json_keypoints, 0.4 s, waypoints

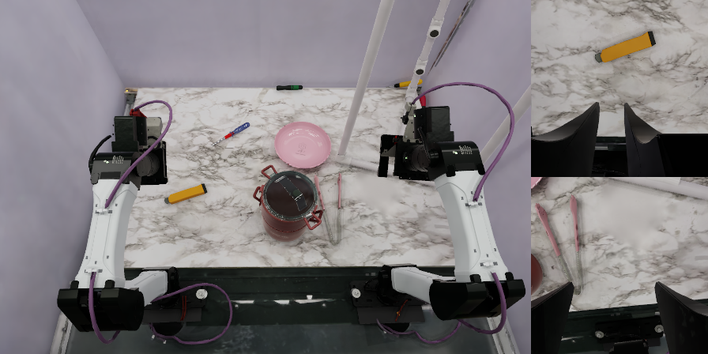R 252 -300 248, 53 -5 -84, -9 -100 0, 85. L 259 311 225, 57 1 -82, 2 -100 0, 25. Camera -169 51 972, 49 -2 -87, -1 -100 1
{"right": {"points": [188.2, -294.2, 349.0, 256.8, -247.3, 247.6, 247.7, -352.4, 247.7]}, "left": {"points": [190.7, 309.6, 323.8, 259.0, 288.1, 224.9, 258.1, 333.0, 224.7]}}

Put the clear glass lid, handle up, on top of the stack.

{"right": {"points": [194.7, -352.3, 322.9, 271.7, -317.4, 222.7, 246.5, -420.1, 223.3]}, "left": {"points": [190.7, 309.7, 323.7, 259.0, 287.8, 224.9, 258.1, 333.4, 224.7]}}
